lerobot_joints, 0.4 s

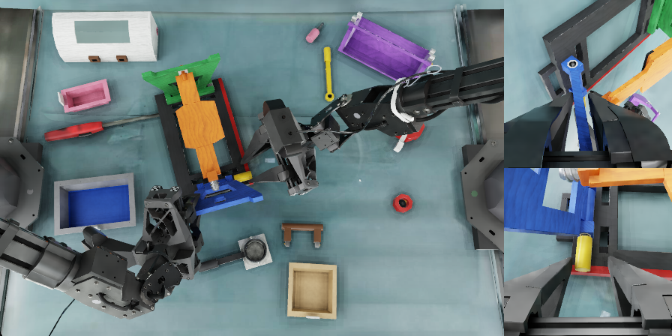R joints -18 22 35 -70 -33 40, 44 3 33, -29 75 -59, 94 35 -2, 32. L joints -29 18 26 52 68 117, -26 99 68, 72 -22 -65, 69 15 71, 13. Camera -155 2 783, 26 0 -97, 1 -100 0
{"right_j1.pos": -18.1, "right_j2.pos": 21.9, "right_j3.pos": 34.9, "right_j4.pos": -70.1, "right_j5.pos": -32.8, "right_j6.pos": 40.5, "right_grip.pos": 49, "left_j1.pos": -28.9, "left_j2.pos": 18.4, "left_j3.pos": 26.4, "left_j4.pos": 52.2, "left_j5.pos": 67.9, "left_j6.pos": 117.4, "left_grip.pos": 20}

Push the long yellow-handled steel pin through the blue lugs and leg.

{"right_j1.pos": -21.5, "right_j2.pos": 17.5, "right_j3.pos": 38.4, "right_j4.pos": -74.2, "right_j5.pos": -33.6, "right_j6.pos": 43.2, "right_grip.pos": 50, "left_j1.pos": -28.9, "left_j2.pos": 18.4, "left_j3.pos": 26.4, "left_j4.pos": 52.2, "left_j5.pos": 67.9, "left_j6.pos": 117.4, "left_grip.pos": 19}
